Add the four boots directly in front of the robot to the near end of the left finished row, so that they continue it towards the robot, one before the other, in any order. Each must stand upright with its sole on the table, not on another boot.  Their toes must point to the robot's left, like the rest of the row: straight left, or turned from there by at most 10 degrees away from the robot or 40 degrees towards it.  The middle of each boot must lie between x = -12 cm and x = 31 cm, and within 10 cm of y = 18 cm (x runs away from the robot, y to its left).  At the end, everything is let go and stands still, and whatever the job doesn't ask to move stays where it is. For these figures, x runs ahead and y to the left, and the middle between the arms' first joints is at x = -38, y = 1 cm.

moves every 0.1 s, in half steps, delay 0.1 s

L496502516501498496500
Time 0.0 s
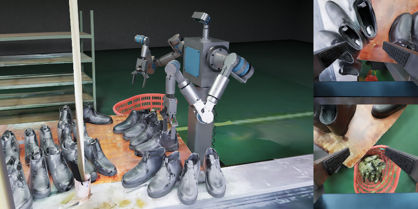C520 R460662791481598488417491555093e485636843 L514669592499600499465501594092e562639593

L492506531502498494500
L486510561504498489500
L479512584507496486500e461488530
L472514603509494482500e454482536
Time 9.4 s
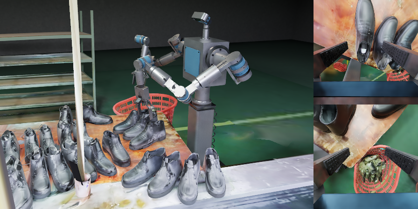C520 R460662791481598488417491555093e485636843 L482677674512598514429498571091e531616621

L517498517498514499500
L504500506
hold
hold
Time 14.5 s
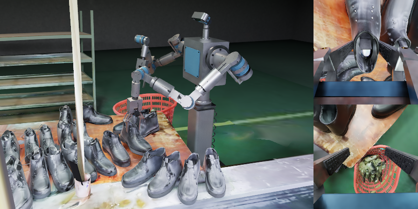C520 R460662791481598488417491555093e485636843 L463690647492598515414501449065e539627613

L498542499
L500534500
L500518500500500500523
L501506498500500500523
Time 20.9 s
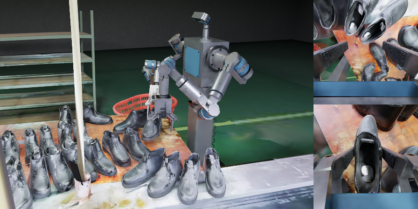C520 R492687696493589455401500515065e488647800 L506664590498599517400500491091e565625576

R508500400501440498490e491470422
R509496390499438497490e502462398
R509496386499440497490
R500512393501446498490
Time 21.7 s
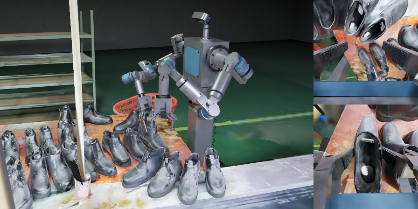C520 R491693656528589463420500440066e488627763 L506664590498599517400500491091e565625576

R503532497
R501518498501500498523
R500506500501500498523
R502502501500500500520
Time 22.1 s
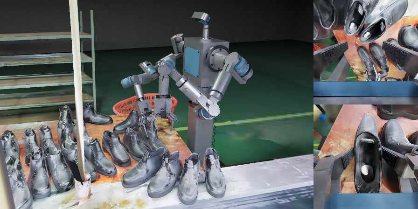C520 R491698655529588464421501438074e491628760 L506664590498599517400500491091e565625576

R502500501500502500505e509508499
hold
hold
hold
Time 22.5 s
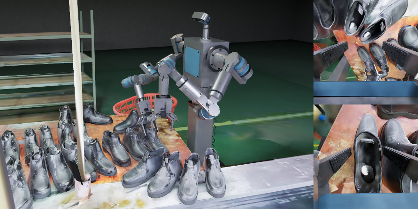C520 R491698655529588463421501439086e492629760 L506664590498599517400500491091e565625576

hold
hold
hold
hold
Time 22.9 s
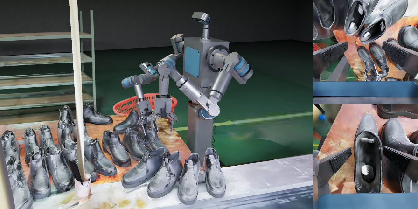C520 R491698655529589464421501439086e492629760 L506664590498599517400500491091e565625576

hold
R493482508
R485462516
R477434528500500500505
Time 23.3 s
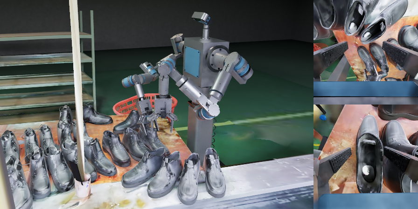C520 R492696656529588464421501438086e491629761 L506664590498599517400500491091e565625576

R469410537500500500505
R461416564502520501506
R459432587504542500500e486542565
R456468605507562498500e509570574
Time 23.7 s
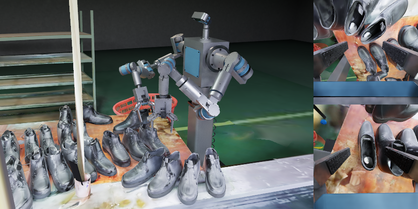C520 R485678666525589461415502448091e485628769 L506664590498599517400500491091e565625576

R462496612509576499500
R465508615511578500500
R467502610509576499500
R467504611509576499500
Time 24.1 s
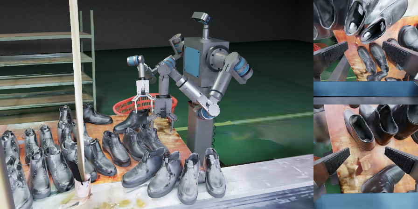C520 R477676690504591460400505502092e488642783 L506664590498599517400500491091e565625576

R464506613511576500500e529534530
R467502611511576500500e527528519
R468502614510578497500
R473504601510570497500
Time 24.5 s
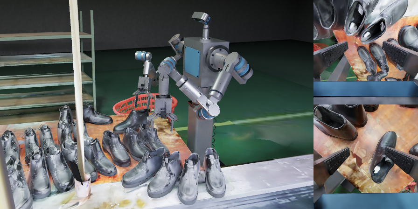C520 R469676714483594471419504558092e493648790 L506664590498599517400500491091e565625576

R475504589509562499500
R482502564506544500500
R488500543504528500500
R495500519501514498500
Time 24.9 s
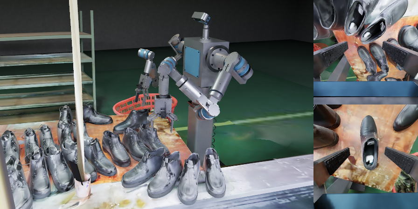C520 R465677731475596485448500586092e494650792 L506664590498599517400500491091e565625576

R498500506
hold
hold
hold
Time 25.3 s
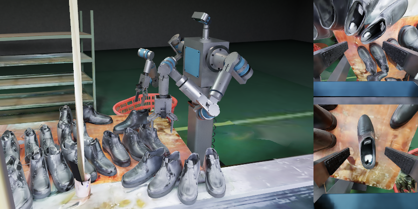C520 R464677732475596486452500588092e495650793 L506664590498599517400500491091e565625576

R495518502500496500500
R490534505500494500500
R486554503500494500500
R482572497
R484568496
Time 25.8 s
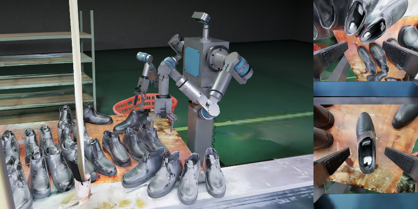C520 R462685732475596484449501586092e497653798 L506664590498599517400500491091e565625576

R487554495
R489542496
R493534495
R496518499
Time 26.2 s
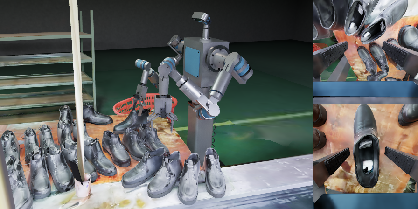C520 R459696731476596484449501586092e501657802 L506664590498599517400500491091e565625576

R498504499
hold
hold
R500500500502498501460
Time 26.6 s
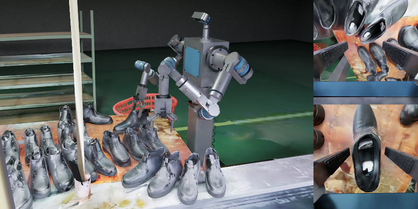C520 R459698731476596485449501586092e502657803 L506664590498599517400500491091e565625576

R500500500502498501460
R500500500500500500460
R499500502500500500460
R499500502500500500460
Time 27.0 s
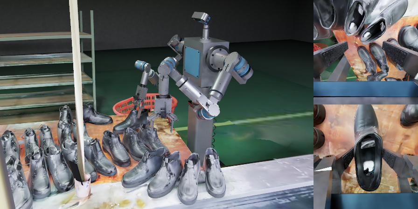C520 R459698731476596485448501585065e501657803 L506664590498599517400500491091e565625576

R499500502500500500460
R500478500
R500458500
R500444500
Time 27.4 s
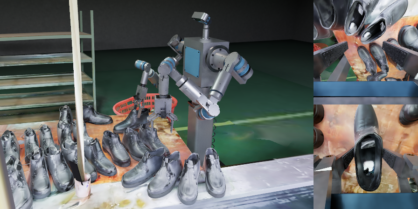C520 R459696732476596486449500586065e500656802 L506664590498599517400500491091e565625576

R499432497
R499458497
R501490498
hold
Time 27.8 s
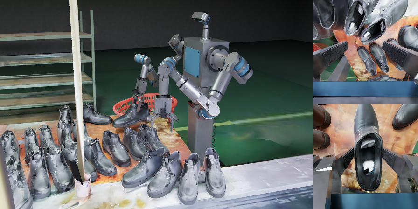C520 R459687732476596486449500586065e496653798 L506664590498599517400500491091e565625576

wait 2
R522500500499490502490
R542500501499478502490
R573502506500462500490
R595502508501452498490
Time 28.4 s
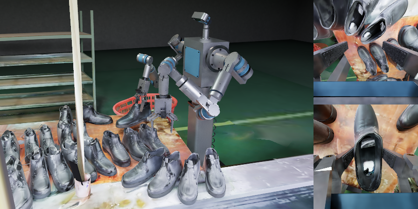C520 R465686732477596482438500579065e498654800 L506664590498599517400500491091e565625576

R604502507501446498490
R609500505500442500490
R605500482500440500490
R603502460500438500490
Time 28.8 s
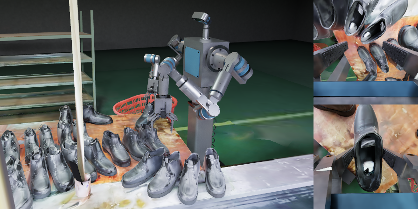C520 R488686732487596475411500546065e502657804 L506664590498599517400500491091e565625576

R590500431500442500490
R582500411500446500490
R568498397498452499490
R559496388498454499490
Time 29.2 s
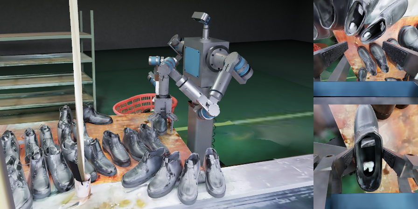C520 R507687717499596472400501505065e502655794 L506664590498599517400500491091e565625576

R549498386500458500490
R544500384500460500490
R535500383500462500490
R533498378500464500490e494442412
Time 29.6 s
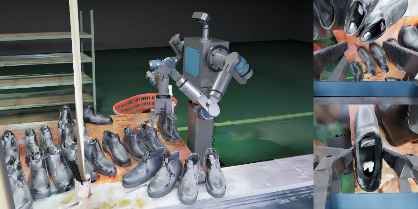C520 R517687692508596473404501473065e501648776 L506664590498599517400500491091e565625576

R526516390500470500490
R518534406500474500490
R510540440500484500490
R508538462500492500490
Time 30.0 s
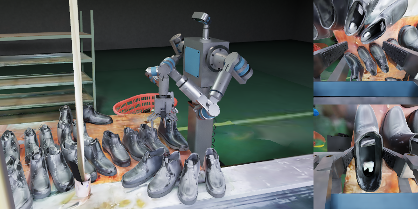C520 R521692671514596476412501453065e501640763 L506664590498599517400500491091e565625576

R504534484
R503532497
R502518501500500500523
R500506500501500498523
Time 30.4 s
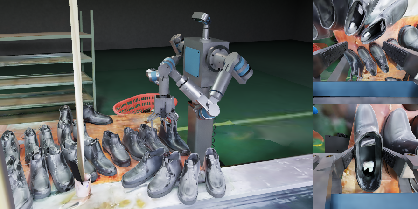C520 R522697667514596475413500451066e503640761 L506664590498599517400500491091e565625576

R500500500501500498520
R500500500500500500505
hold
hold
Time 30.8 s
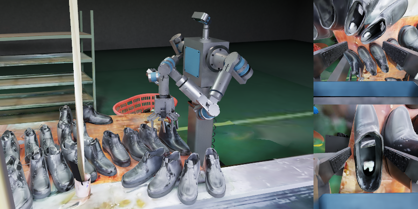C520 R522698667515596476413501451086e503640761 L506664590498599517400500491091e565625576

R498480506
R494460511
R489430519500500500506
R486408527500500500506
R469412548498502499506
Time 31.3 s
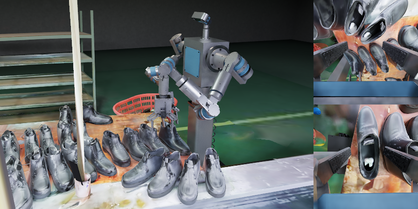C520 R521687670515596476413501450089e500637761 L506664590498599517400500491091e565625576

R456420571500504500500
R442448592500508500500e470512544
R437470600499510502500e475528561
R438480603500510500500
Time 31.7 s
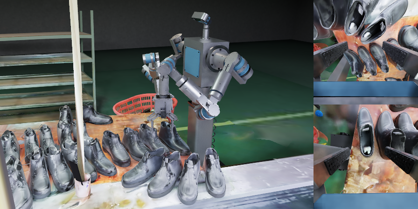C520 R511672686514596474411501454092e493636767 L506664590498599517400500491091e565625576

R437480606500508500500
R435480606500510500500
R435480606500510500500
R441482595502508501500e482508559
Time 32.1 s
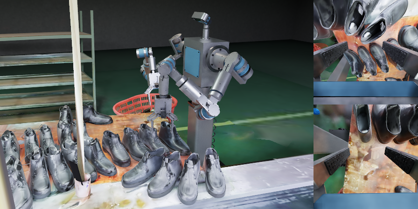C520 R497668709512596473408500460092e486639782 L506664590498599517400500491091e565625576

R449484585500508500500e485506552
R462488561500506500500
R474492541
R489496519
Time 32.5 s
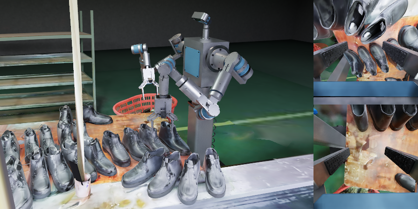C520 R488665724511596473407501464092e483640793 L506664590498599517400500491091e565625576

R497500507
hold
hold
hold
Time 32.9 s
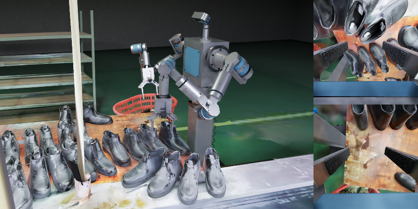C520 R487664726511596473407501464092e482640794 L506664590498599517400500491091e565625576

hold
hold
hold
hold
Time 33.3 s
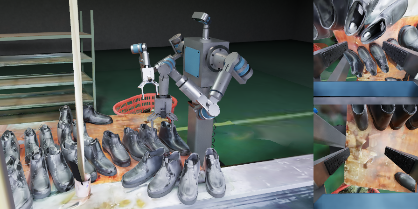C520 R487664726511596473407501464092e482640794 L506664590498599517400500491091e565625576

hold
hold
hold
hold
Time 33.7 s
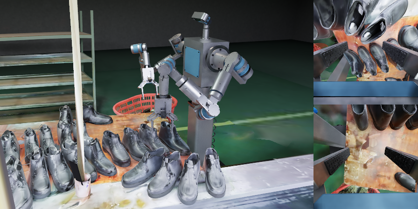C520 R487664726511596473407501464092e482640794 L506664590498599517400500491091e565625576

hold
hold
hold
hold
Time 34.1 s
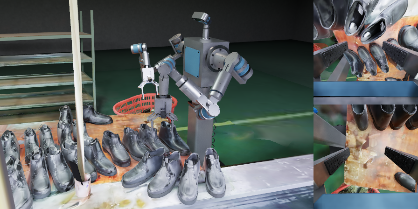C520 R487664726511596473407501464092e482640794 L506664590498599517400500491091e565625576

done
